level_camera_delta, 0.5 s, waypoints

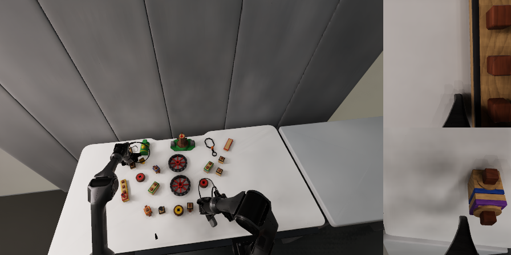R 161 934 295, 54 81 25, -42 0 91, 45. L -400 993 580, -9 97 23, 93 0 36, 45. Camera 1007, -2 76 65, 100 3 0

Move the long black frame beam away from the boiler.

R499500499500500500501 L500500503501500501455
